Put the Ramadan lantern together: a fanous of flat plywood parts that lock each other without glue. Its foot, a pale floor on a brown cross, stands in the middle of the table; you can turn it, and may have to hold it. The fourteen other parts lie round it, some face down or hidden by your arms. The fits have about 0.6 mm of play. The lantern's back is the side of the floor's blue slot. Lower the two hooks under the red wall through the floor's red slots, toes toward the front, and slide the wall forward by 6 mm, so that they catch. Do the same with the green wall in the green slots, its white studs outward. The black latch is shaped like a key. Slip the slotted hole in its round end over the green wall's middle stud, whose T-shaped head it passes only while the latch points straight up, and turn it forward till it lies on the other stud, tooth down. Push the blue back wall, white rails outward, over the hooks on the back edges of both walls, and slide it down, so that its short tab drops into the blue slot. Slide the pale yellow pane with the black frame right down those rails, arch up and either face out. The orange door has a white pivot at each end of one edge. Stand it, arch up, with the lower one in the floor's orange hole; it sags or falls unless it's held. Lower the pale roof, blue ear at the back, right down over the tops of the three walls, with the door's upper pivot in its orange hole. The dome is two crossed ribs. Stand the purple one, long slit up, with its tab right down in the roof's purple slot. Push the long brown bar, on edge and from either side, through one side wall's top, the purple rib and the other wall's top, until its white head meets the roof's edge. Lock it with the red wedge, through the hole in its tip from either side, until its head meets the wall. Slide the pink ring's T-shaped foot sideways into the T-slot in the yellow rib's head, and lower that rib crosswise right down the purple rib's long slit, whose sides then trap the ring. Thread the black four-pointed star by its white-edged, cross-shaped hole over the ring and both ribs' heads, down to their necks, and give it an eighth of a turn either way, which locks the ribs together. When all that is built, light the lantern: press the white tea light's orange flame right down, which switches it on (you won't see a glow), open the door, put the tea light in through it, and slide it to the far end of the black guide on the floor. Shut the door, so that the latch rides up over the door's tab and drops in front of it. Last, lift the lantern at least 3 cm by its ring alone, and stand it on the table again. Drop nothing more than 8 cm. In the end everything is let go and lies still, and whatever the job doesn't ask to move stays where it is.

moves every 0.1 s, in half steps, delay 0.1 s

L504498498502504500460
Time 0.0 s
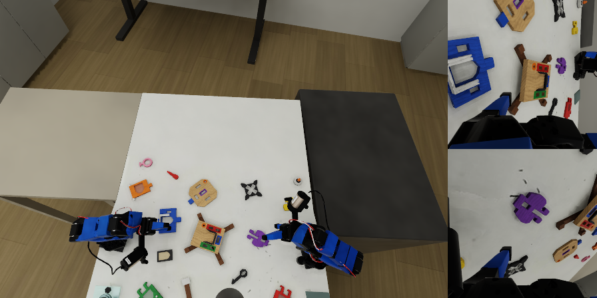C562 R544693282449582528586544527114 L467690280577563506437577509114

L506494496506508502460
L511502489513520519460
L519510481520530533460
L523520473524542545460
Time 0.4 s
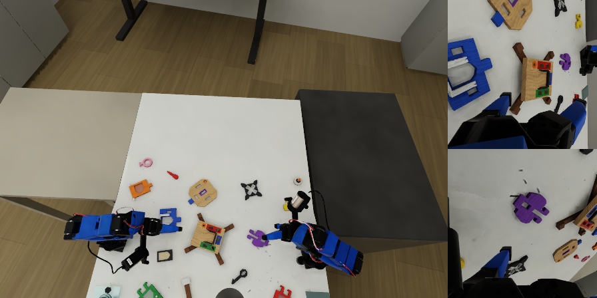C562 R544693282449582528586544527114 L469691279572569504431570519065

L524524471527550551467
L522524469525554551483
L518524467523554553494
L516524467519556553500
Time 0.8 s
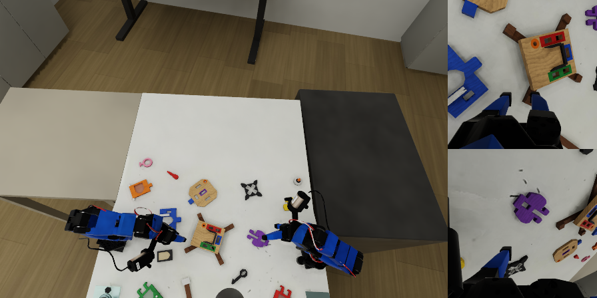C562 R544693282449582528586544527114 L474696273543590498425537556026

L518522465517558549500
L514518467512554543500
L513516471510548538500
L509510481505530524500
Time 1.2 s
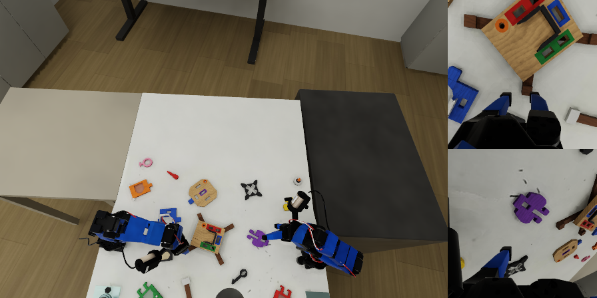C562 R544693282449582528586544527114 L477700267508600499446505584026

L505504490503514510500
L500500494500506504500
L498500496
hold
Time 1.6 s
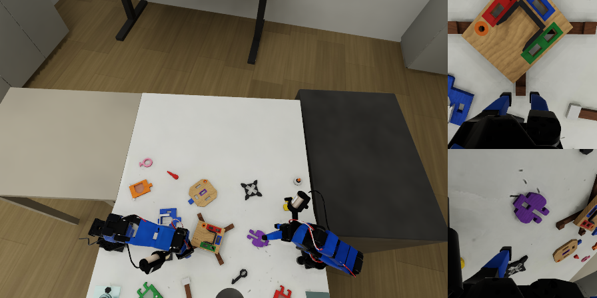C562 R544693282449582528586544527114 L478701265500600500454500589026

hold
hold
hold
hold
hold
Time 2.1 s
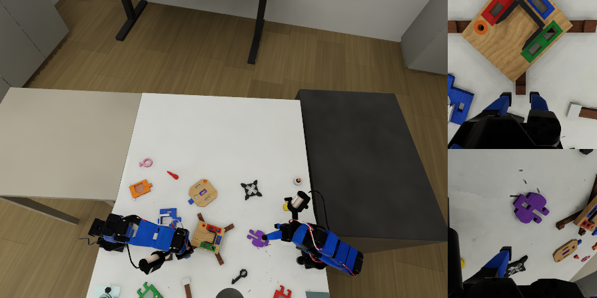C562 R544693282449582528586544527114 L478701265500600500454500589026

L500504500
L500508500
L500512500
L500516498
L498514498
L496510500
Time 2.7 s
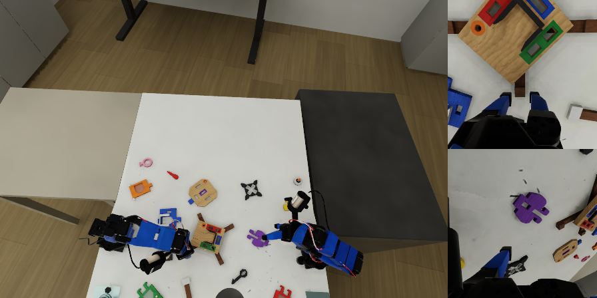C562 R544693282449582528586544527114 L478702265499600500455500589026

L500510500
L500512500
L498514500
L498516500
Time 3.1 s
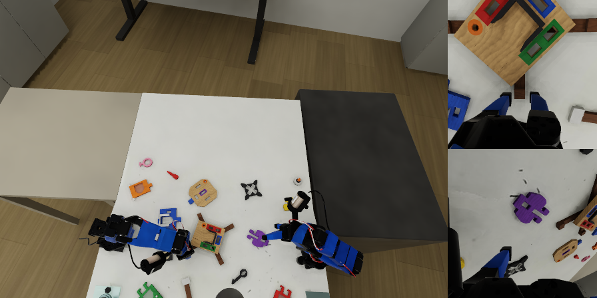C562 R544693282449582528586544527114 L478704265500600500455500589026

L498512500
L498504500
hold
hold
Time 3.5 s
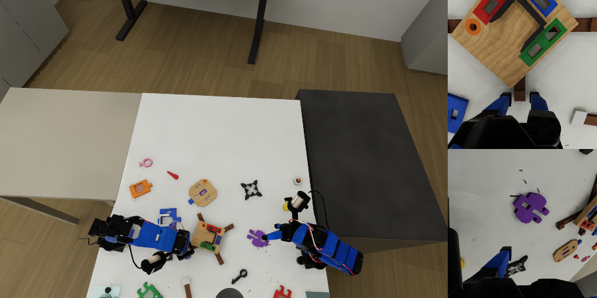C562 R544693282449582528586544527114 L477705265499600500455499589026

hold
hold
hold
hold
L500504500
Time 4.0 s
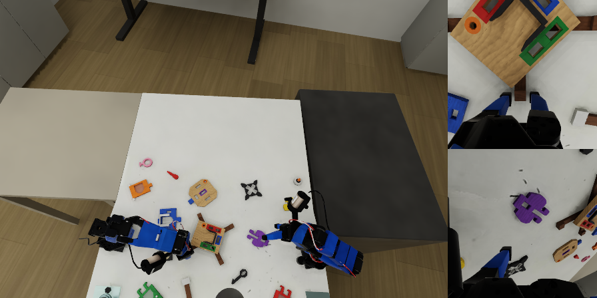C562 R544693282449582528586544527114 L477706265499600500455499589026

L500506500
L500506500
L500508502
L498510502
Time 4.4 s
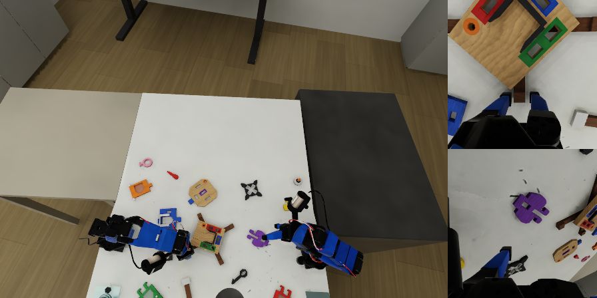C562 R544693282449582528586544527114 L478706265500600500455500589026

L498508502
L498508502
L498510502
L498512502
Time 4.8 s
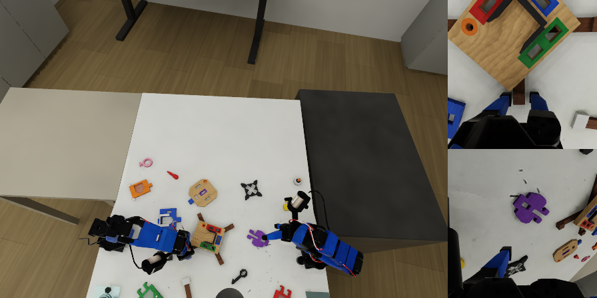C562 R544693282449582528586544527114 L478707264501600500455500589025

L496514504
L500500500500500500500
L500500500
L498504502
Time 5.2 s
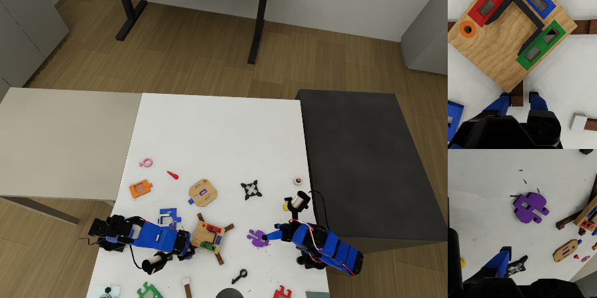C562 R544693282449582528586544527114 L478707264502600500455501589025

L498504502
L498500500500496504490
L496498496502494508490
L498500498502498506478
L500500500500498502483
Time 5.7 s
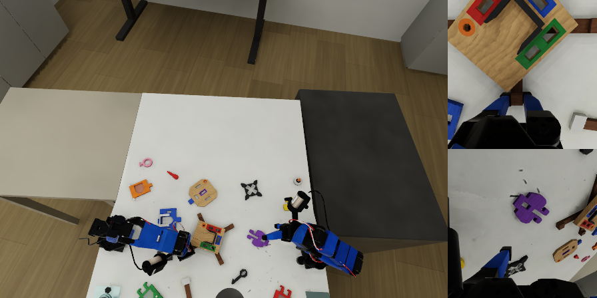C562 R544693282449582528586544527114 L478707264500600500455500589015

L500500502500498502487
L500498502500498502487
L500500502500498502487
hold
hold
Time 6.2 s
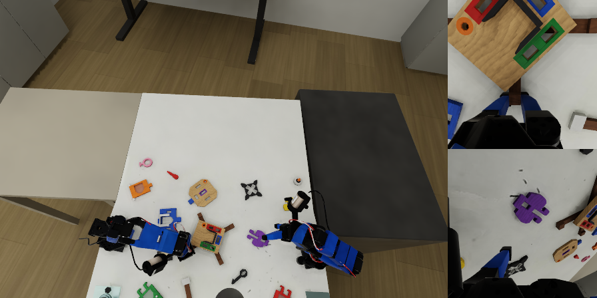C562 R544693282449582528586544527114 L478707264500600500455500589014

hold
hold
L498498508500508498490
L497498516500518498490
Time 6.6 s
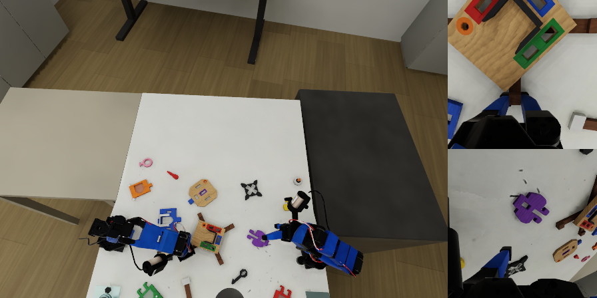C562 R544693282449582528586544527114 L478707264500600500455500589014

L495498518500528498490
L489500519500530498490
L491500520500534498490
L493500522500536500490
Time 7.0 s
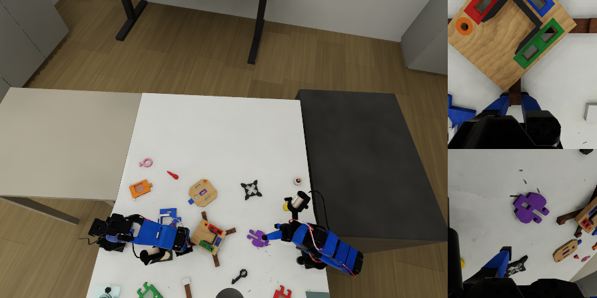C562 R544693282449582528586544527114 L476707267499600500474500596014

L495500526500540498490
L495500528500542498490
L497500528500542500490
L499502528500544502490
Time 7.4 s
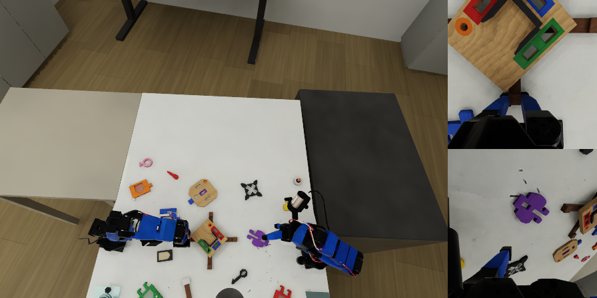C562 R544693282449582528586544527114 L475707272499600500504500600014

L506500530498544500490
L510500532498544498490
L512500531498542498490
L516500529498540498490
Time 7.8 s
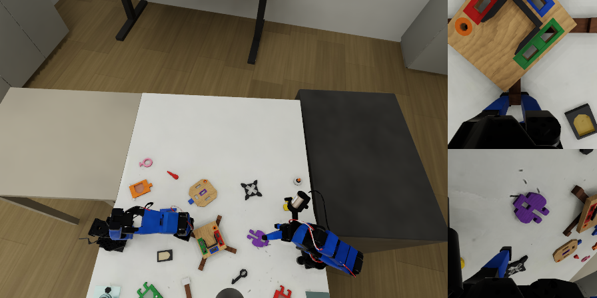C562 R544693282449582528586544527114 L476707278499600500538500593014

L517500527500538498490
L515500525500536498490
L515500523500532498490
L517500521500530498490
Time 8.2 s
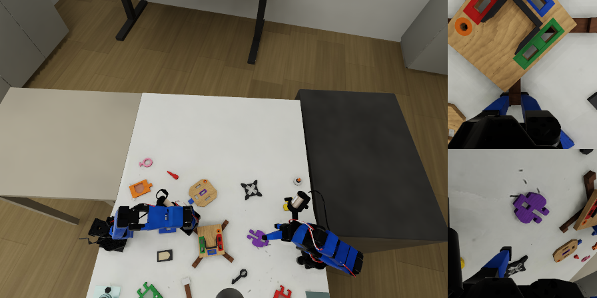C562 R544693282449582528586544527114 L479707282499600500563501578014

L515500517500526498490
L515500515500522498490
L509500510500512498490
L504500506
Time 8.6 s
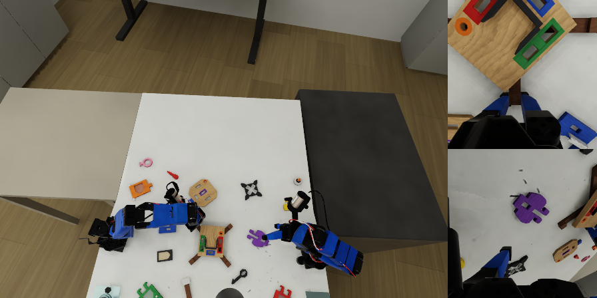C562 R544693282449582528586544527114 L482707285499600500575501566014

L502500506
L502500506
L502500506
L502500504
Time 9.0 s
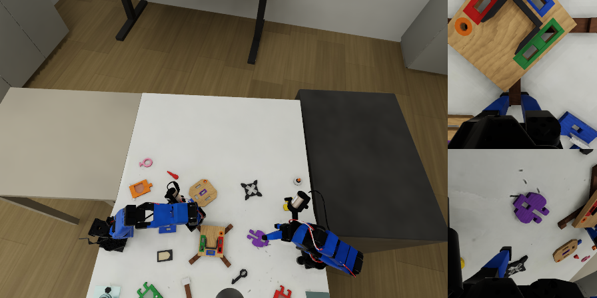C562 R544693282449582528586544527114 L482707285499600500576501565014

L500500504
L500500504
hold
R494498496502494500460 L500502502500500500514
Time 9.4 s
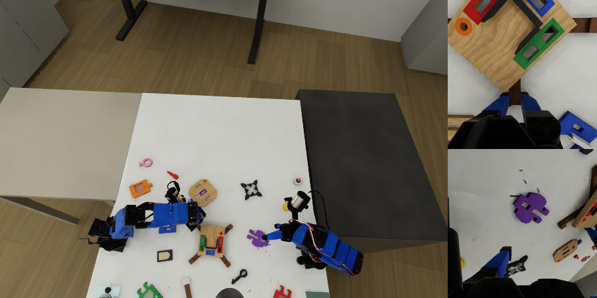C562 R544693282449582528586544527114 L482707285499600500576501565014

R490496493504486500460 L500504502500500500511
R475500475505460490460 L500502502500500500508
R462504460509438480460 L502502498
R461506442511422475460 L504496498
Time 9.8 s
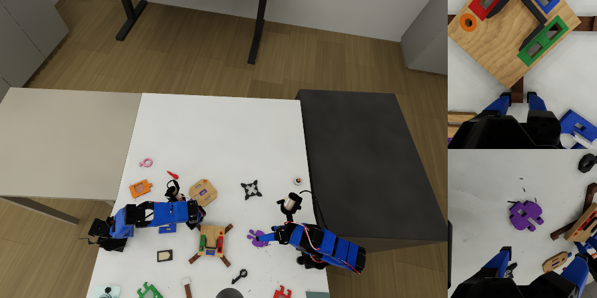C562 R540693278450584520581537545066 L482707286499600500575501566023

R460506430513414473472 L504488498500500498500
R466506420515410475488 L498474496500490496500
R472506415515408479500 L492460494502480496500
R485508413517408479500 L490454493501454482500
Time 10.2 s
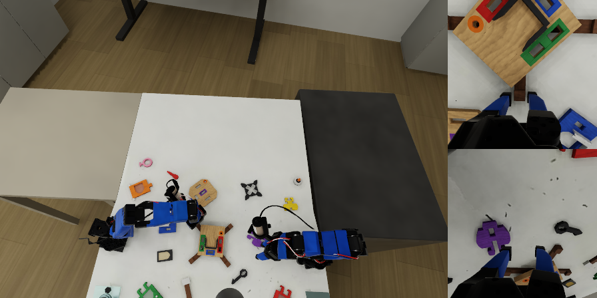C562 R533696263463593499541518590032 L483704286502600500573499568023

R497508408517408477500 L488454493500430468500
R511508405519406479500 L488454493496420460500
R519506405519406481500 L483456491490416460500
R529506406519406483500 L481456491484416459500
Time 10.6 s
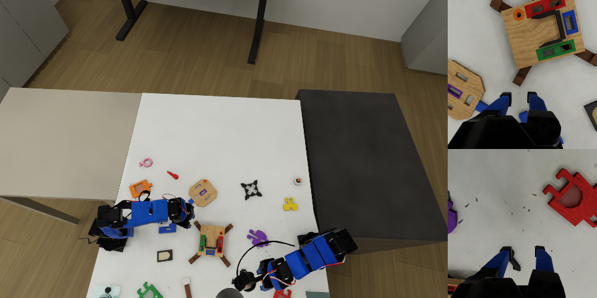C562 R534698243483598492473503596032 L479695285522598504526491596023

R539506408517408485500 L484456493478418457500
R546506419517416487500 L482456493472422455500
R546504431515426489500 L482454495468424456500
R530502458510454493500 L480454495462426456500
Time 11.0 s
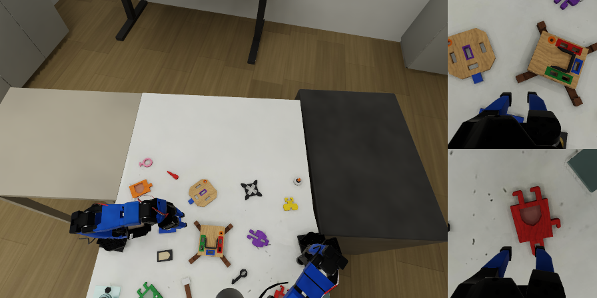C562 R543699225498600499420499560032 L476685284547588508464511593023

R513500481504478498500 L478456495456428456500
R506500494502492498500 L478462497458440460500
R504500498 L480466497460452464500
L488480497475472477500
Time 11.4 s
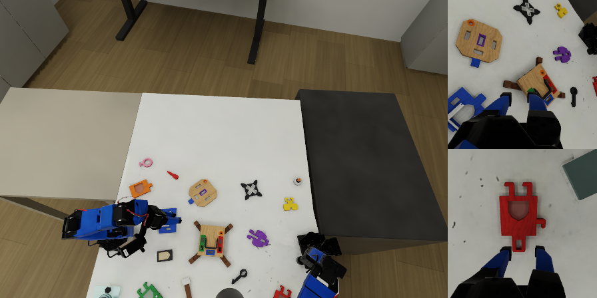C562 R546699220500600502412499547032 L472674284570570512435556551023

L494492496487488491500
L496500496494494498500
L496502496
L498504496
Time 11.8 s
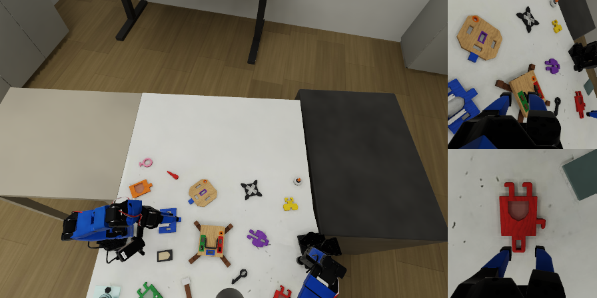C562 R546699221501600502412499547032 L471673284572568513435561544023

L498502496
L498502496
L498504498
hold
hold
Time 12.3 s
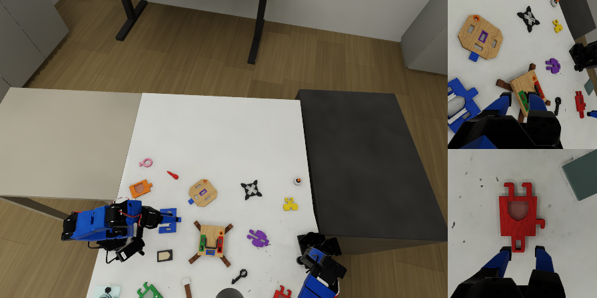C562 R546699220501600503411499546032 L471673284572568513434561544023

hold
R498506500
R496512502
R494520504500502500500
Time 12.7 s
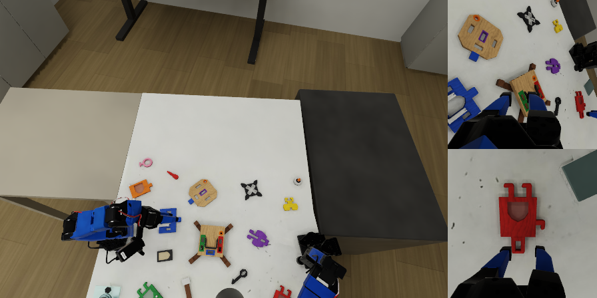C562 R546700221501600503411499546032 L471674284572568513434561544023

R492526506
R496520506
R496512506
R496510504
